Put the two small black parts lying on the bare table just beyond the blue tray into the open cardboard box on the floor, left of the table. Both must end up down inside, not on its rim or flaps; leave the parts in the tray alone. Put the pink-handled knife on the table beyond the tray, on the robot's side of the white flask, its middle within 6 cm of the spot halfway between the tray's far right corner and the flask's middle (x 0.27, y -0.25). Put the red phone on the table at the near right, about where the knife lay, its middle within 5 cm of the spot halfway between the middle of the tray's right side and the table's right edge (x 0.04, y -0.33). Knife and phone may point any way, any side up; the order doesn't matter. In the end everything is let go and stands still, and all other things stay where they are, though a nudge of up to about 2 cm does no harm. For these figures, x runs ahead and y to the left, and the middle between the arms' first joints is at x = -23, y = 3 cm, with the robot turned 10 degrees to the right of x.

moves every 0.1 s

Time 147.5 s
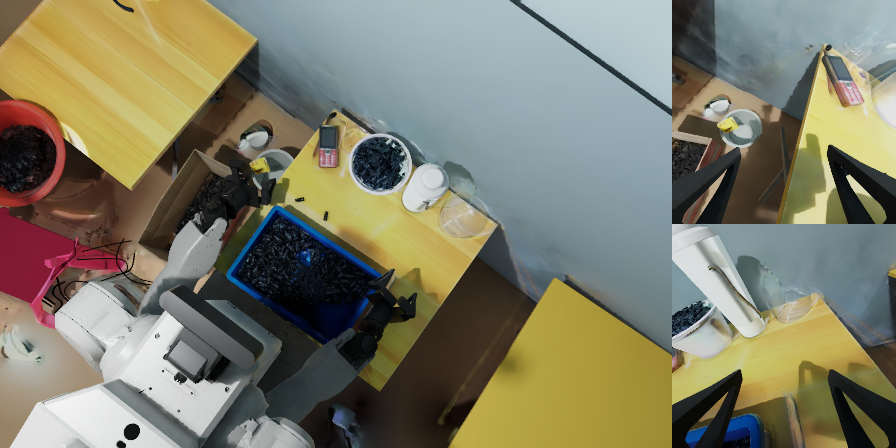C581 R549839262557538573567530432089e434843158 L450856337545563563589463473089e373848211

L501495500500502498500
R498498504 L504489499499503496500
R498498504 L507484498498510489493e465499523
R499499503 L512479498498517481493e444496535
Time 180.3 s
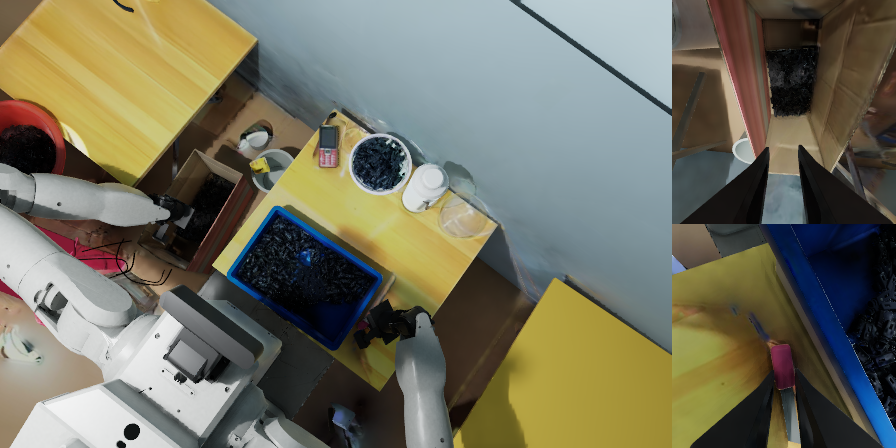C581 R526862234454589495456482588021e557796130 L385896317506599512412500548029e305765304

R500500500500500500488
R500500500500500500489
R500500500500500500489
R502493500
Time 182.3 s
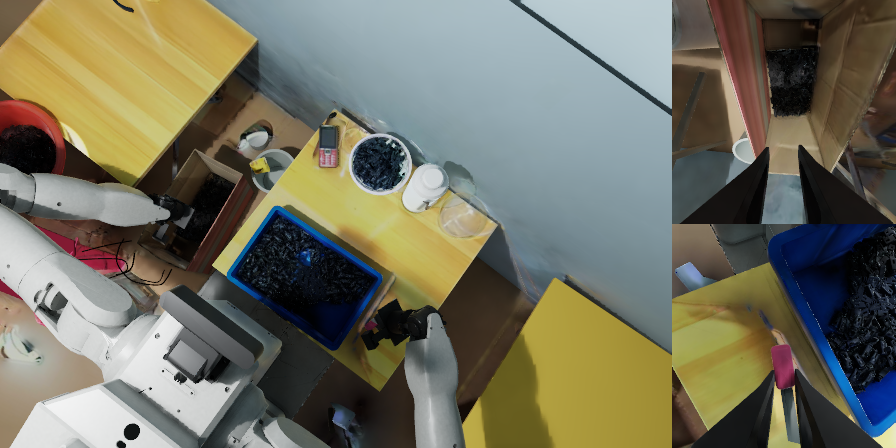C581 R531849235454589495456483588020e562789131 L385896317506599512412500548029e305765304

R507485526500503500490
R508481538501504500490
R510482546502505500490e507519538
R509484548502504500490e509514541
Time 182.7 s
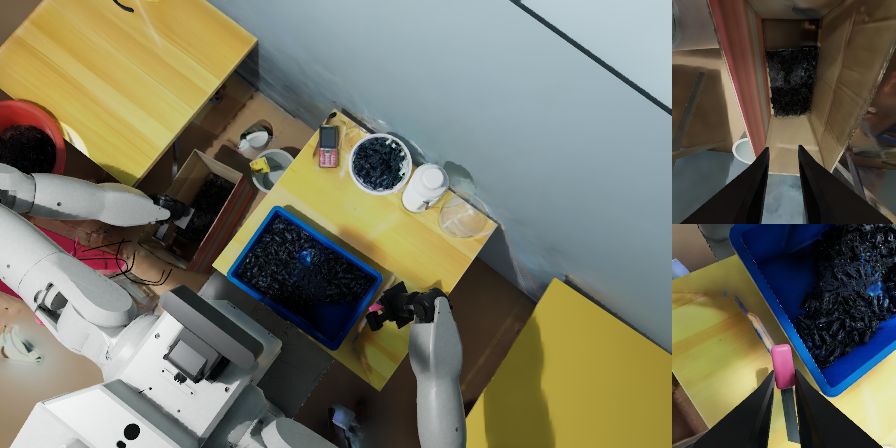C581 R533843248454589497461482590020e562796141 L385896317506599512412500548029e305765304

R512489550500505500490e509514546
R518490557500506499490e508515552
R517492565502506500490e507516558
R515494568502506500490e506515561
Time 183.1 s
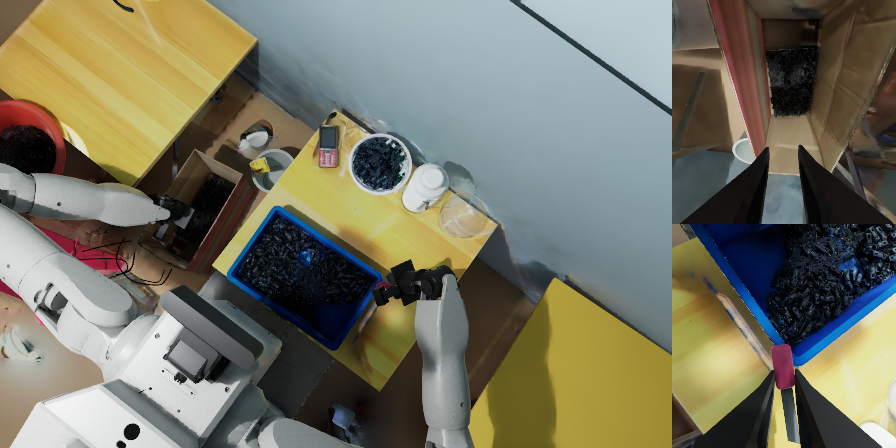C581 R538842263454589500467483593020e565800155 L385896317506599512412500548029e305765304

R516504571501506500490e503515565
R517511575501507500490e500514567
R514525562501506500490e497512555
R509534547501504500490e494511541
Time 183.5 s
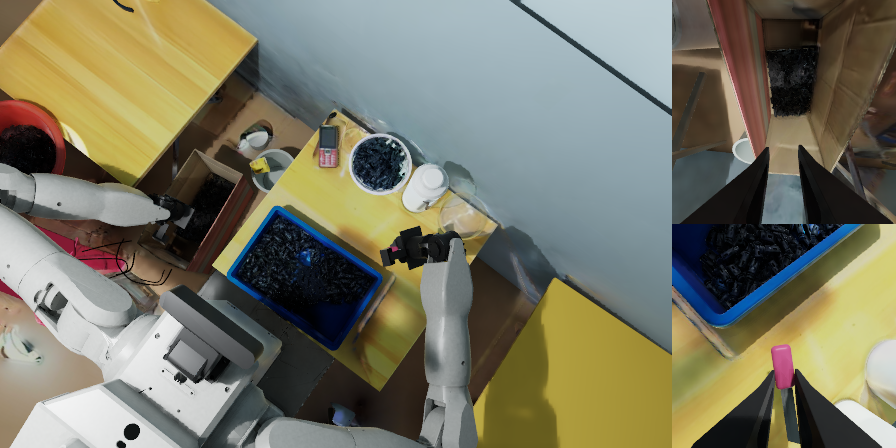C581 R543848287453588505475482595020e565805175 L385896317506599512412500548029e305765304

R504535523
R502534507
R502525501
R501518499e502497500
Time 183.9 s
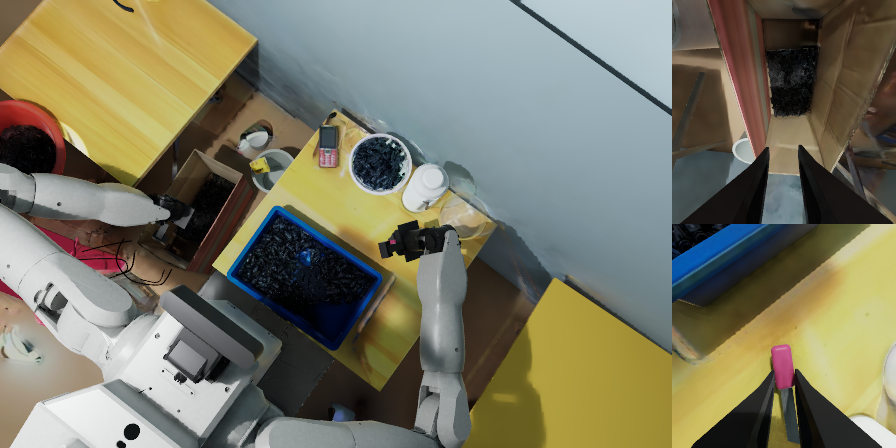C581 R543860290453588505476482595020e562808180 L385896317506599512412500548029e305765304

R500510499e505493500
R502503500
R505500500500501499521
R504501499500501499521
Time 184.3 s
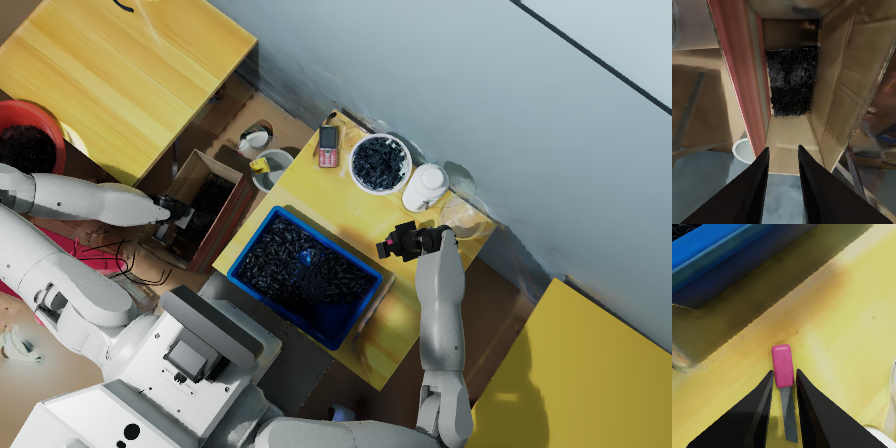C581 R542862290453588504475482595030e563807180 L385896317506599512412500548029e305765304

R503502499500500499516
R502501499
R502501499
R501501499
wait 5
R502493499
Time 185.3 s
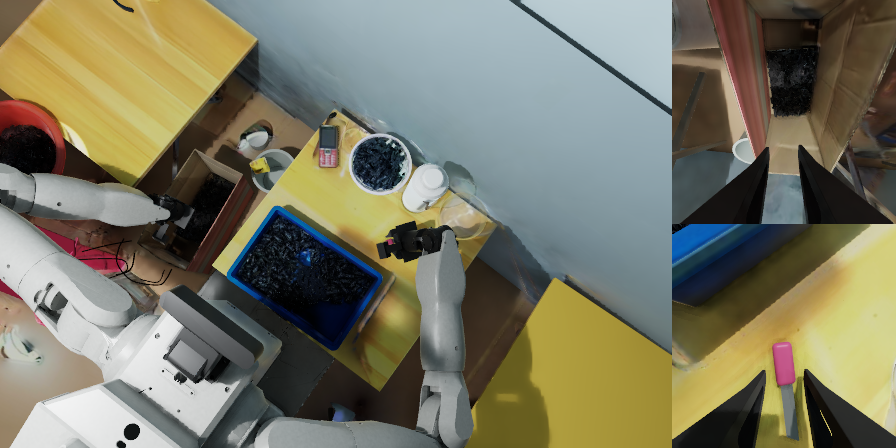C581 R542862290453588504475482595039e564806179 L385896317506599512412500548029e305765304

R503485499
R498469502506497497508
R491455506511495495508
R470456510518491490510e509486487
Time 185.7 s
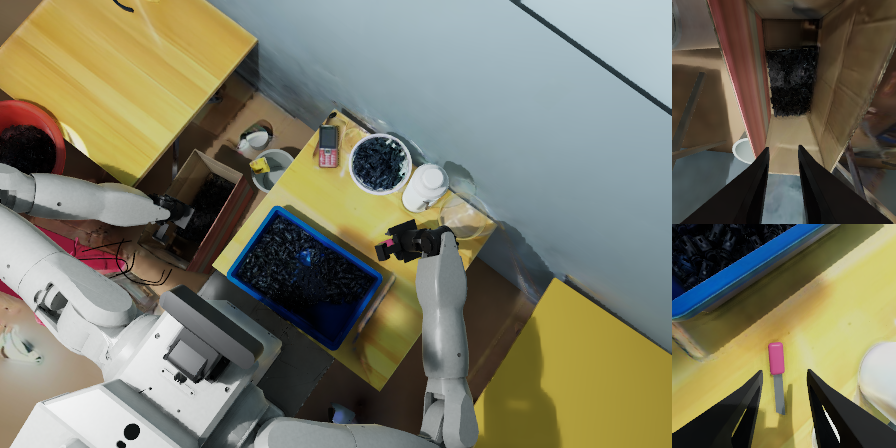C581 R540850292458590512470474592046e565803177 L385896317506599512412500548029e305765304

R454466513523488487506e504494489
R435481517522484485509
R427495520520483483506
R426501529517483484508
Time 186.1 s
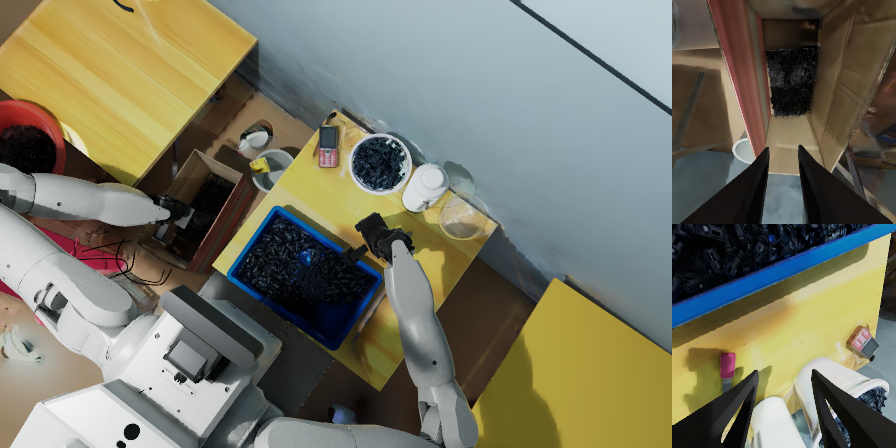C581 R520843299477592533444460573055e564805178 L385896317506599512412500548029e305765304

R430499535514483486506
R443497539510486486507
R452493541508487486505e476520553
R461493542505488487507e477514555
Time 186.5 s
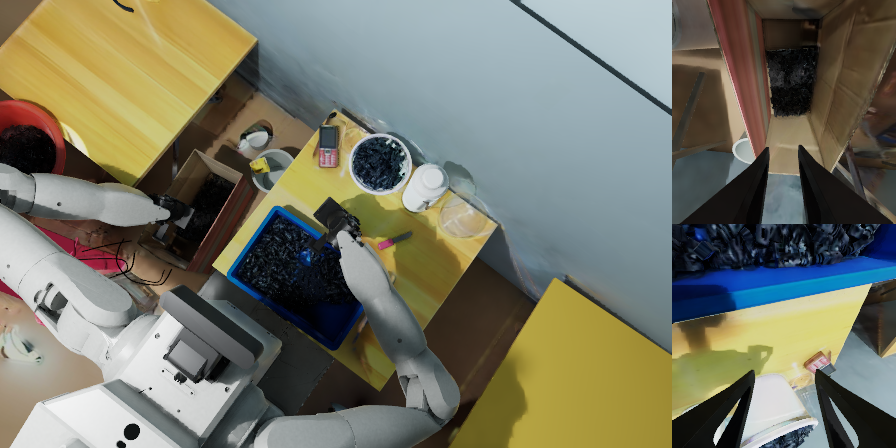C581 R500843312489590541424466555063e557812196 L385896317506599512412500548029e305765304

R466496542502488487505
R475498546500487486506
R483495551499486485500
R497494558497487484506
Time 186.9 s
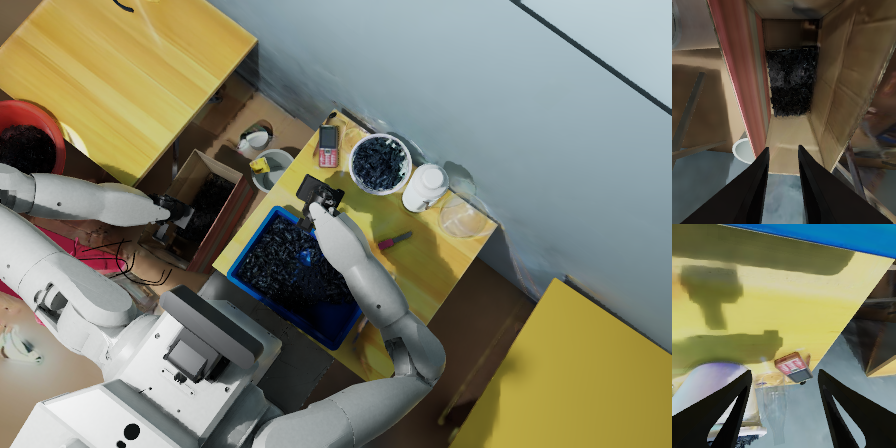C581 R492845329501592538410484540069e549812217 L385896317506599512412500548029e305765304

R505494563496487483500
R508501561496488485500
R508507556497489486500
R503515538498493492500
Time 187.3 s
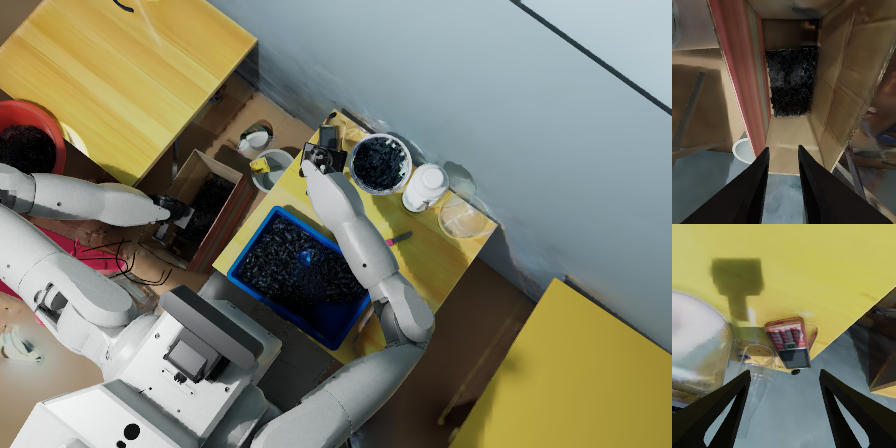C581 R497846352514592536404505526071e542804237 L385896317506599512412500548029e305765304

R500521521498496496500e495483521
R496516508e503482513
R503506505
R505494507
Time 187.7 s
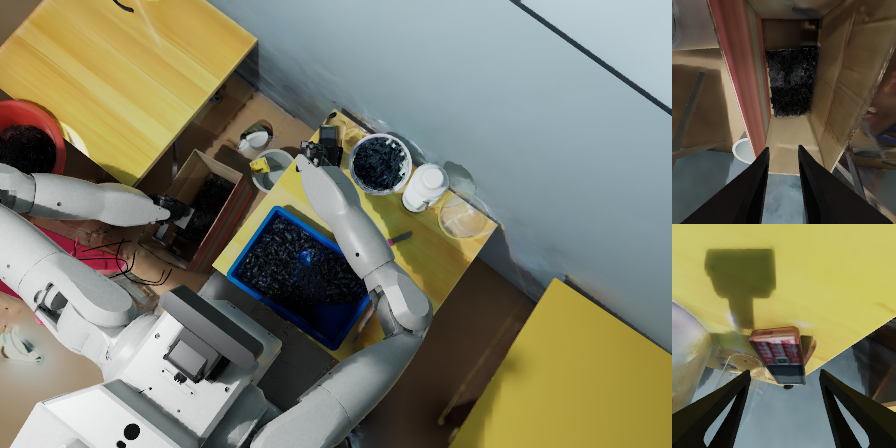C581 R495854354515593533403508522071e541800242 L385896317506599512412500548029e305765304

R502496504
hold
hold
hold
R499503501
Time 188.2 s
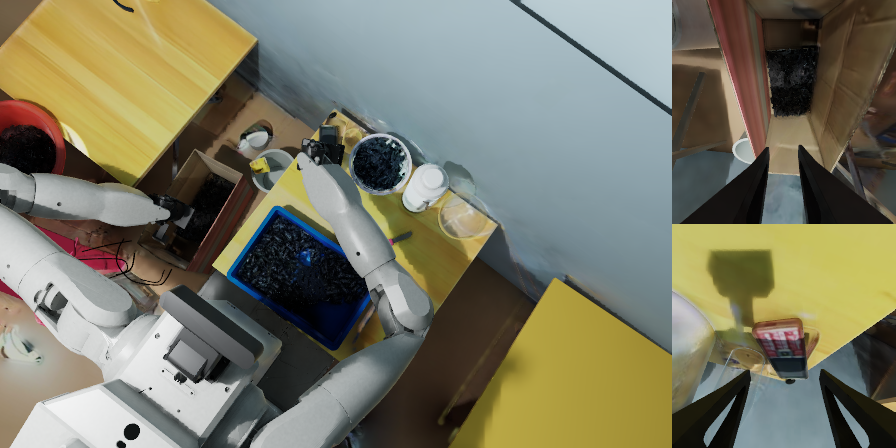C581 R496852355515593534403508522071e541799242 L385896317506599512412500548029e305765304

R500505501
R502511502
R503517504e503491505
R503520504e503489506
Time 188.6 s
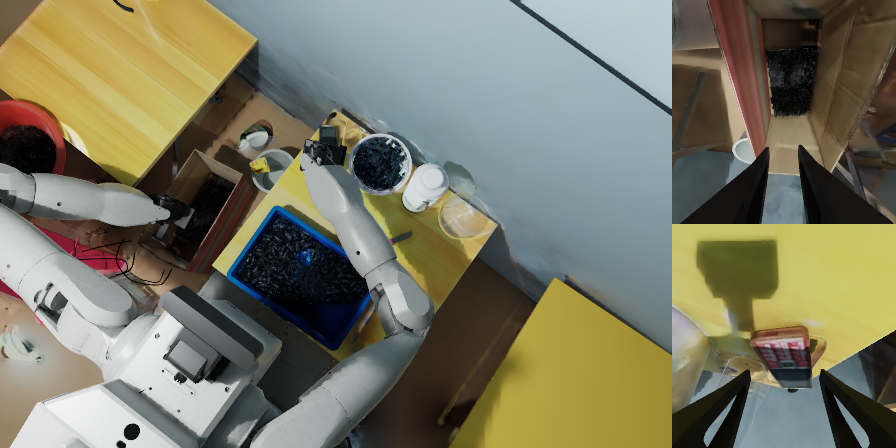C581 R497857356515593535403507523071e541799242 L385896317506599512412500548029e305765304

R505517504500499499500
R502506508
R500506505
R498504502e500493505
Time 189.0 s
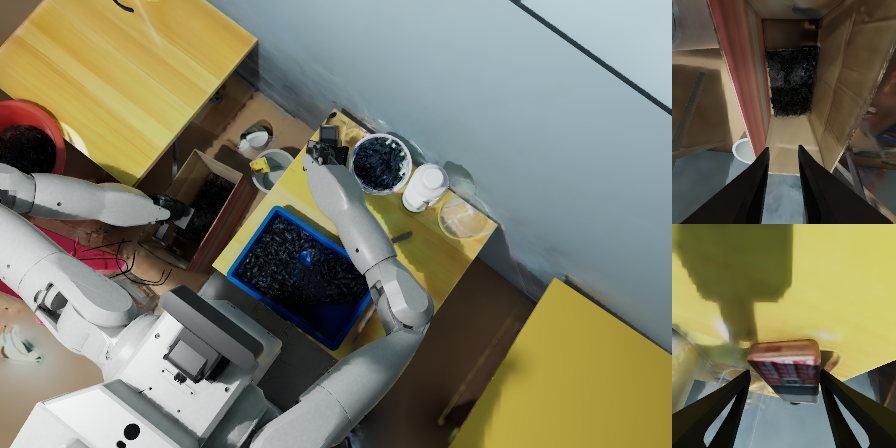C581 R499862357515593535403507523071e541798243 L385896317506599512412500548029e305765304

R498503501e502492504
R499499501500500500471
R500500500500500500471
R500500500500500500482
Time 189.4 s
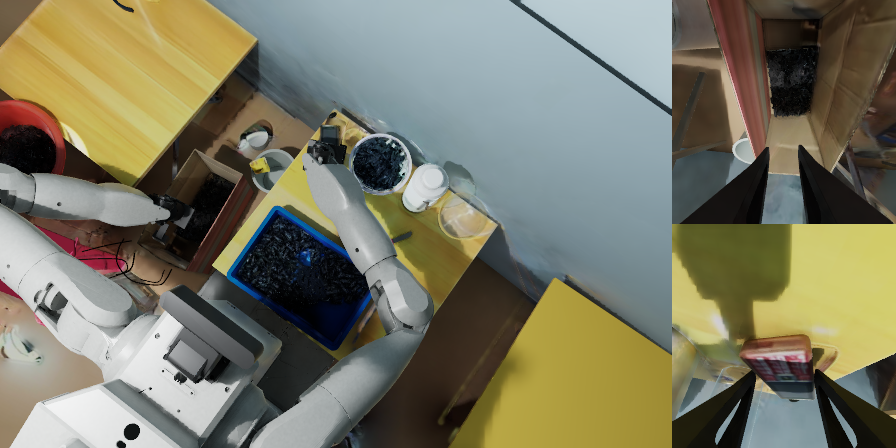C581 R499862358514592536403506523060e541798243 L385896317506599512412500548029e305765304

R501501500500500500483
R500500500500500500483
R500500500500500500512
R499500500500500500512
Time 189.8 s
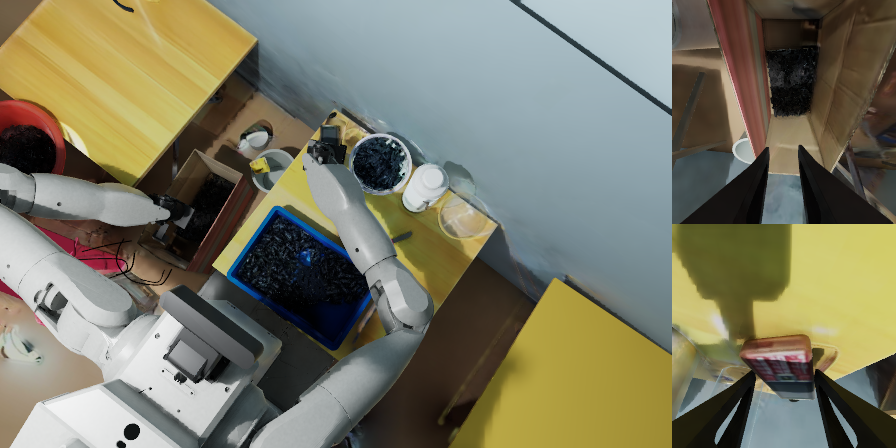C581 R499862358514592536403506523064e541798243 L385896317506599512412500548029e305765304

R499500500500500500510
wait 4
R500501500
R500502499
R500504499499500499500
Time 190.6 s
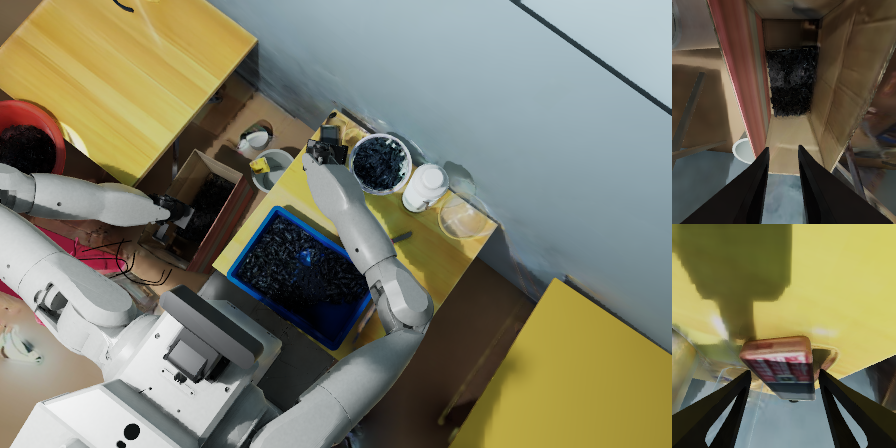C581 R499862358514592535403506523070e541797243 L385896317506599512412500548029e305765304

R500505499e501493504
R500504499e502492504
R499502500
R499502500500499500473
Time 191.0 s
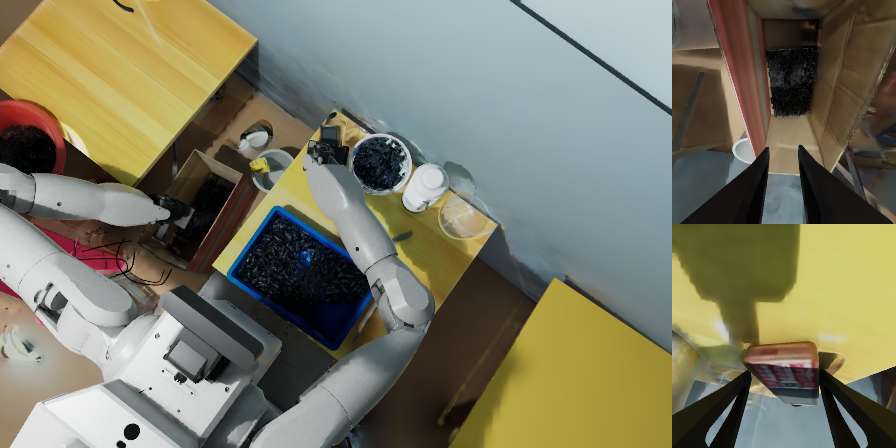C581 R500863358516592535403508523070e542796244 L385896317506599512412500548029e305765304

R498502500500499500473
R498501500500500500480
R499501500500500500480
R498501499499500500480
R498494498
R497487497
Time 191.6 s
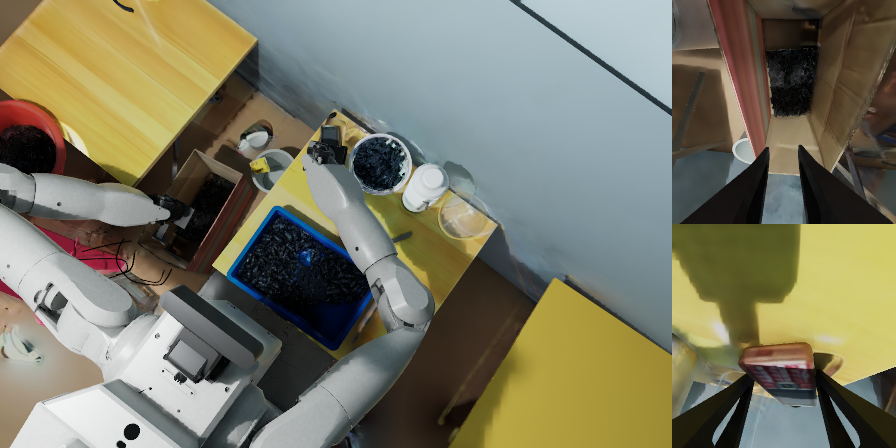C581 R499863357516593534403508523063e542795244 L385896317506599512412500548029e305765304

R498476495
R497467495
R501467498
R505473500
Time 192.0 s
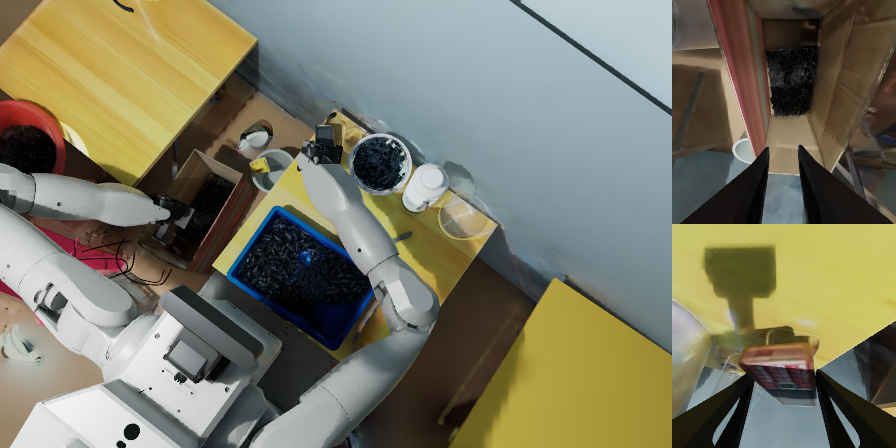C581 R496854355515593534403508522063e544793244 L385896317506599512412500548029e305765304

R503486499e508488500
R502494499e505491500
R502495502
R502496502
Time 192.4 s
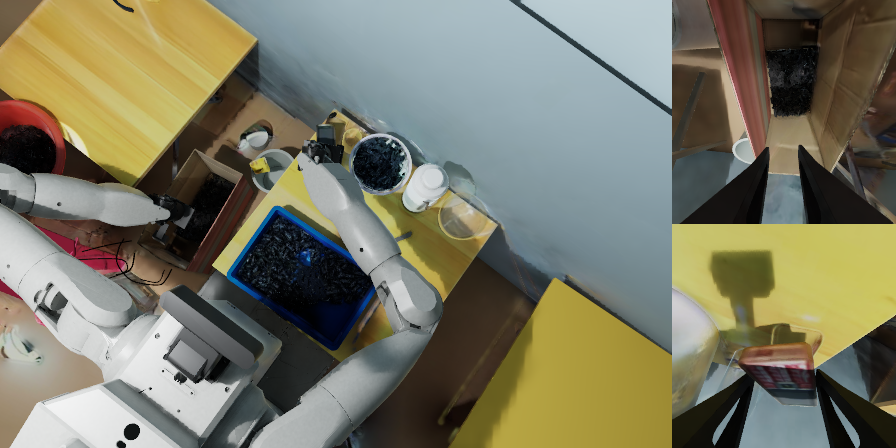C581 R497852354516593534403509521063e545790244 L385896317506599512412500548029e305765304

R501497501
R501498501
R501498500
hold
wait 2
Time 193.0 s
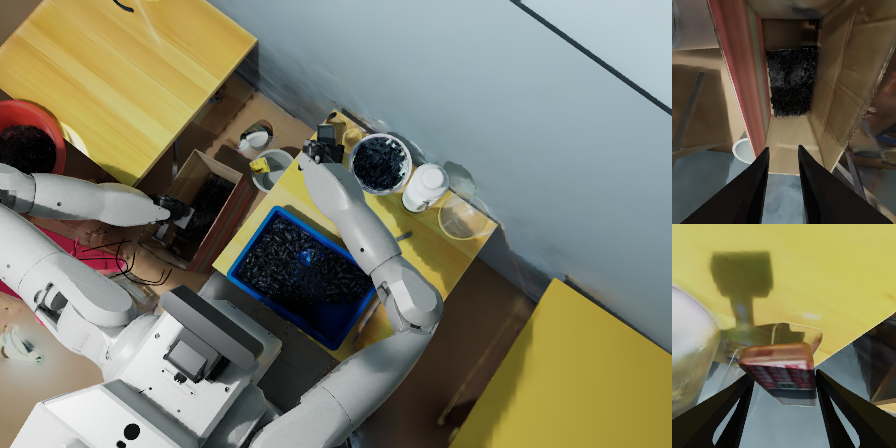C581 R497851355516593534403508522063e546790244 L385896317506599512412500548029e305765304

hold
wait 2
R498496495
R497492490
R494484475
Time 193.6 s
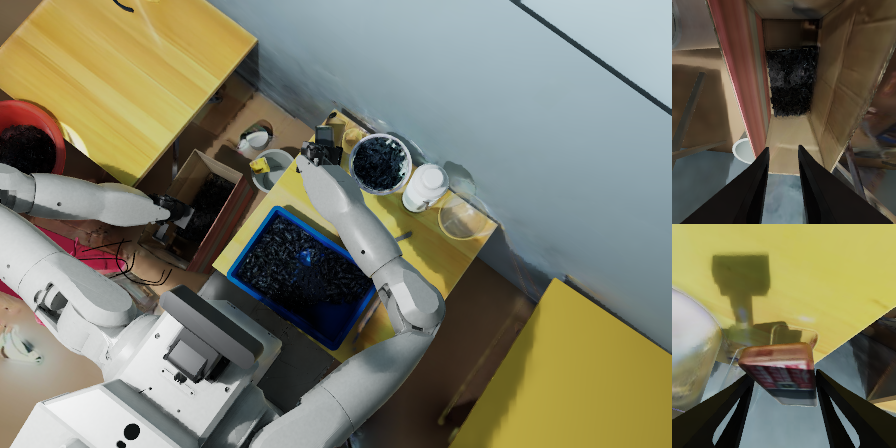C581 R495849351515593534403508522063e547790242 L385896317506599512412500548029e305765304

R492479463
R488481448
R486485440
R486493433
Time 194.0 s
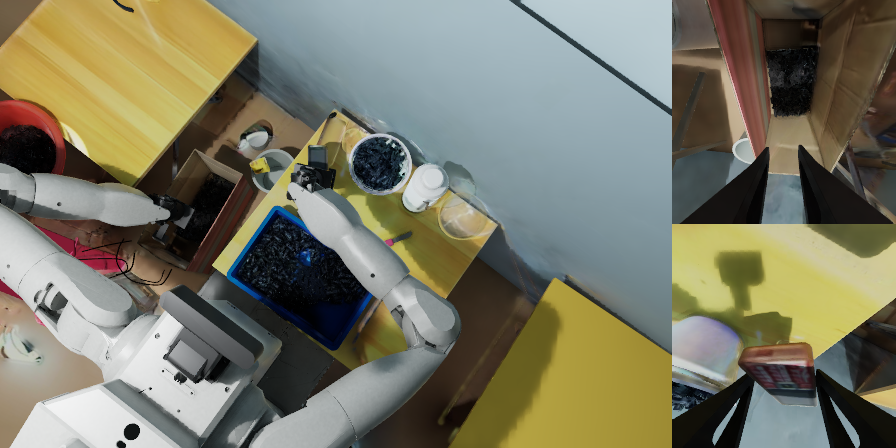C581 R490840332516592535403508522063e555789233 L385896317506599512412500548029e305765304

R488501431
R501505435
R512506441
R524503451
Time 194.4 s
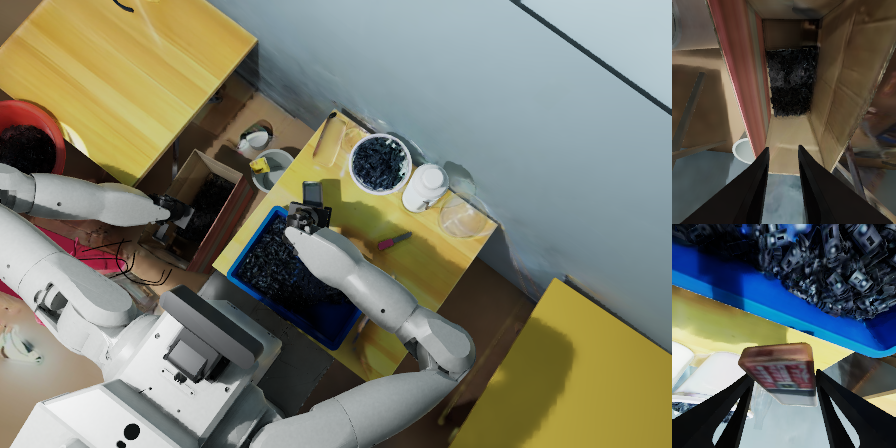C581 R489841307514593534402507521063e563790217 L385896317506599512412500548029e305765304

R530501458
R532501464e518498449
R532503464e515499447
R531505464
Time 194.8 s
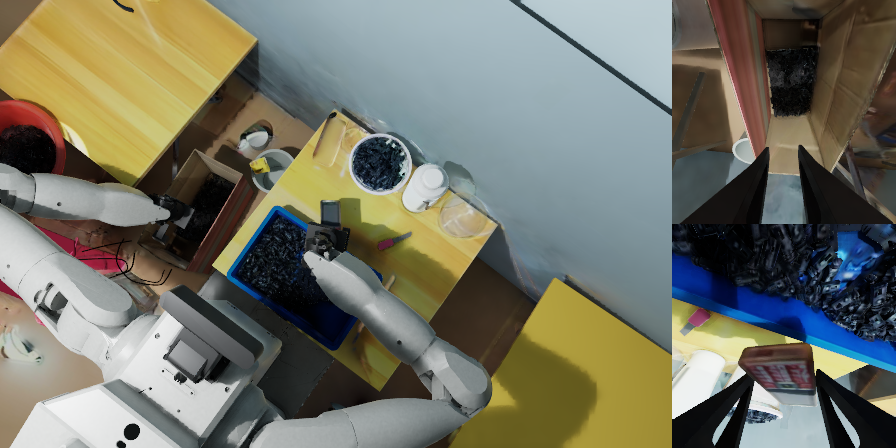C581 R500840296515592535403508522063e570789202 L385896317506599512412500548029e305765304

R530504464
R531502466
R531501467
R530502466
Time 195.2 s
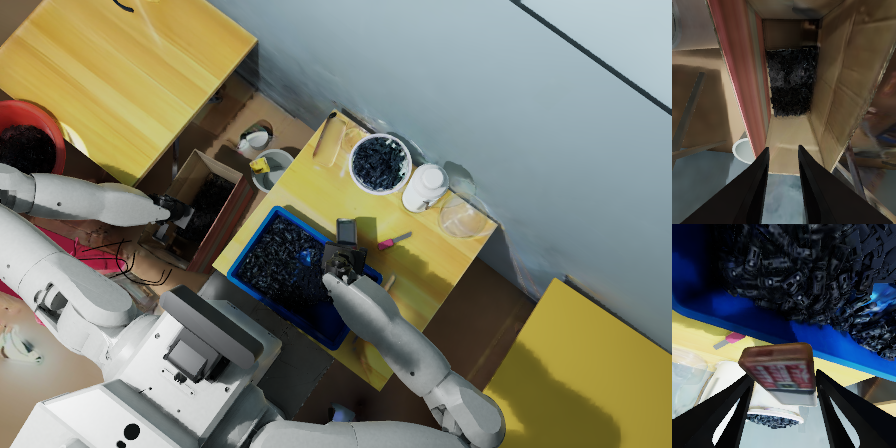C581 R512840282515592535403507522063e575784180 L385896317506599512412500548029e305765304

R530502466e503489447
R528503465e501489447
R527504465
R525503464
